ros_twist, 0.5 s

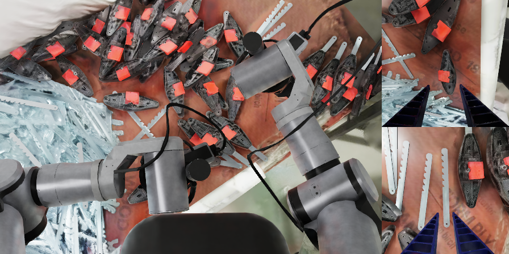R 488 -221 28, 28 -24 -93, -68 -73 -1, 26. L 247 50 93, 9 4 -100, -90 -42 -10, 53. Camera 138 -14 1155, 21 -1 -98, -2 -100 0

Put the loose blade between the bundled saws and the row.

right_twist: {linear: {x: 0.006, y: -0.008, z: -0.017}, angular: {x: -0.01, y: 0.00, z: 0.00}}
right_gripper: {position: 0.025}
left_twist: {linear: {x: 0.000, y: 0.000, z: 0.000}, angular: {x: 0.00, y: 0.00, z: 0.00}}
left_gripper: {position: 0.054}
